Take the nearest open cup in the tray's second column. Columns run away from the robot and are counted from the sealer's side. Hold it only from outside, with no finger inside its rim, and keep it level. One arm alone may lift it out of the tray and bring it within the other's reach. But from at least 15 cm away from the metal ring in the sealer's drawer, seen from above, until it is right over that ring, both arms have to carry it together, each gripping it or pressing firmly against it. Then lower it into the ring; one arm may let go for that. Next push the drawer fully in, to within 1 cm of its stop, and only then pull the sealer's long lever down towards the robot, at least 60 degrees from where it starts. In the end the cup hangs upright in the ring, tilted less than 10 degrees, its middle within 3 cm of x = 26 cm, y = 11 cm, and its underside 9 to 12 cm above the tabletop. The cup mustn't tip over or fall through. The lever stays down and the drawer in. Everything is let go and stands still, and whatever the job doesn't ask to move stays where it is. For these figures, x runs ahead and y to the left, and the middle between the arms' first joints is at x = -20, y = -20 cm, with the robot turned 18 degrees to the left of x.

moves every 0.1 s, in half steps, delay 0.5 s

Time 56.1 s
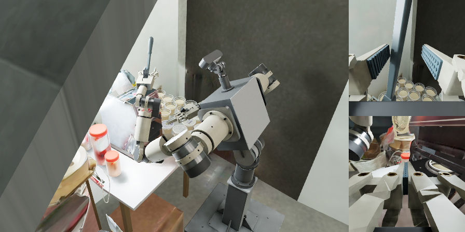C534 R483718550413525457455500589000e588738619 L457653597511490599599499489051e453714481

L513510491501504509500
L520514486502508516500
L520516486503508518500
L513510494501506509500e510512503
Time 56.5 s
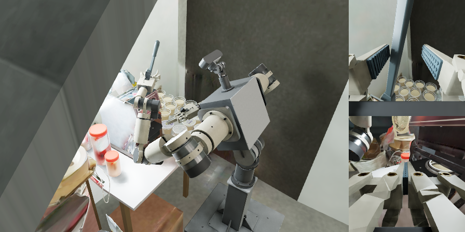C534 R483718550413525457455500589000e588738619 L461655594517491598598508484051e452715479

L511512492501506509500e513514505
L518514487503508515500
L518518487504508517500
L510512493503504510500
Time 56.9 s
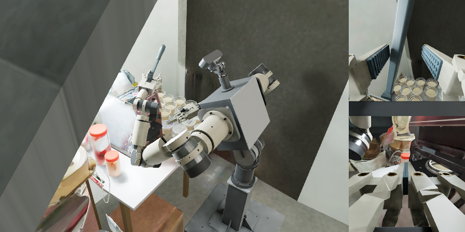C534 R483718550413525457455500589000e588738619 L464657591522491597596519480051e450716475

L510512493503504510500
L516518488503508515500e507512495
L516522488504508517500e508514494
L510510493504504509500
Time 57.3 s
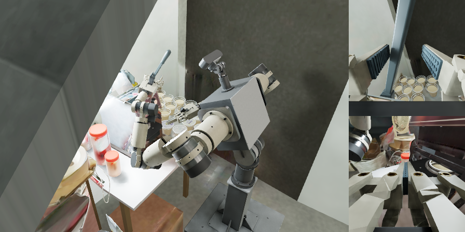C534 R483718550413525457455500589000e588738619 L468660589528491596592530475051e450717474

L510514493503504510500
L513520491504508517500
L515524490504508517500
L507514493503504508500e513514505
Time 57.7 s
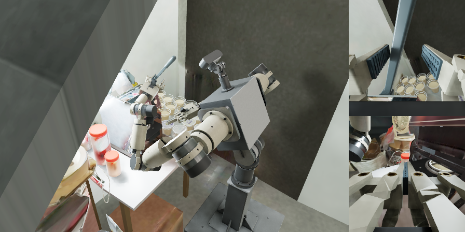C534 R483718550413525457455500589000e588738619 L471663587534492594587540472050e450718471

L505514494504506509500e517516507
L510520493506508515500
L511524492506508515500
L507514495503504508500
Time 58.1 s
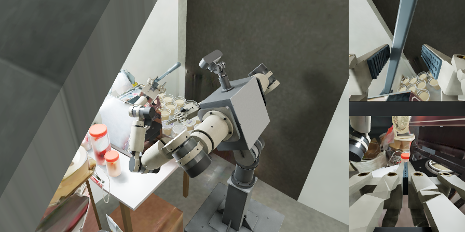C534 R483718550413525457455500589000e588738619 L473666585539493592581550470050e449719469

L499500496501500502526
L497494492500500500526
L491486480500500500518e502500503
L485476472e499498498
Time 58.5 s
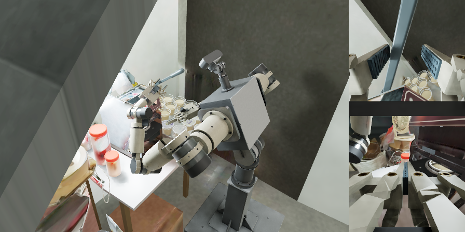C534 R483718550413525457455500589000e588738619 L475670583544493589574560468050e450721468

L480470465
L477468457
L485482476
L497496495
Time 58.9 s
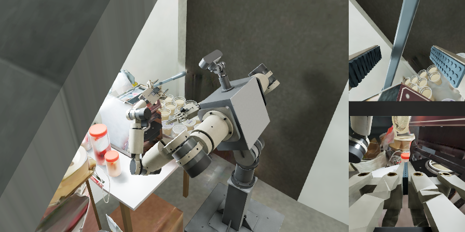C534 R483718550413525457455500589000e588738619 L475670582545494589572561468074e450721467

hold
hold
hold
R500500500500500500540
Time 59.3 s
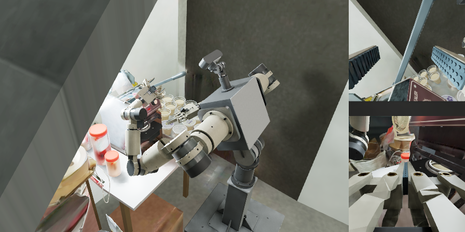C534 R483718550413525457455500589000e588738619 L471665574545493589572561468076e448719464

R500500500500500500540
R500500500500500500540
R500500500500500500540
R500500500500500500535
R500500500500500500524
R500500500500500500510
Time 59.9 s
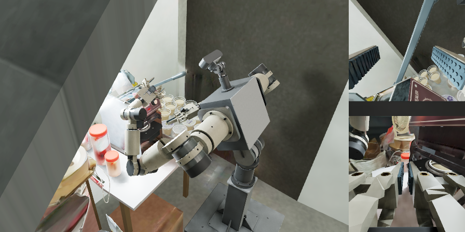C534 R483718550413525457455500589016e588738619 L471664574545493589572561468076e447719464

hold
hold
hold
hold
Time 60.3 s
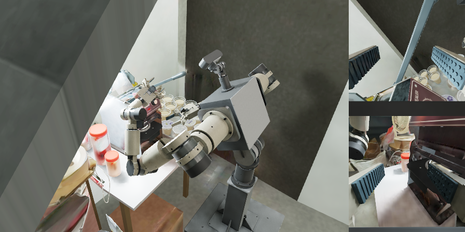C534 R483718550413525457455500589069e588738619 L471664574545493589572561468076e447719464

hold
hold
hold
hold
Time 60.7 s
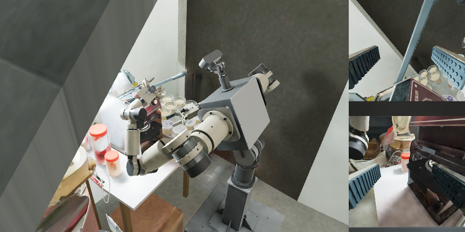C534 R483718550413525457455500589074e588738619 L471664574545493589572561468076e447719464

hold
hold
hold
hold
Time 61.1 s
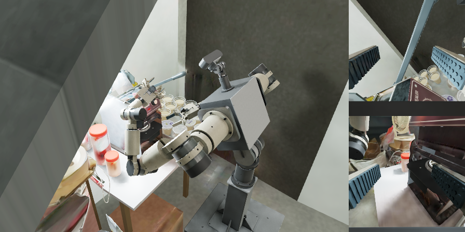C534 R483718550413525457455500589074e588738619 L471664574545493589572561468076e447719464

hold
hold
hold
hold
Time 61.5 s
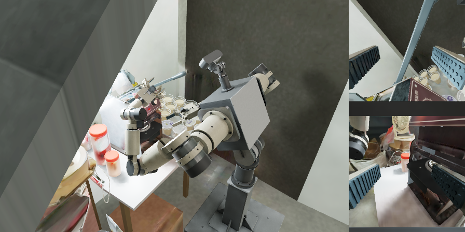C534 R483718550413525457455500589074e588738619 L471664574545493589572561468076e447719464

hold
hold
hold
hold
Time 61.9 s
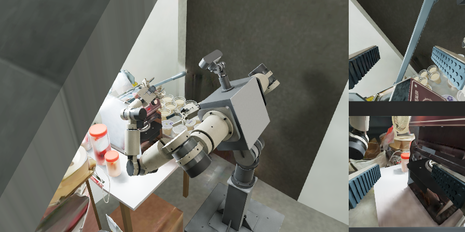C534 R483718550413525457455500589074e588738619 L471664574545493589572561468076e447719464

done
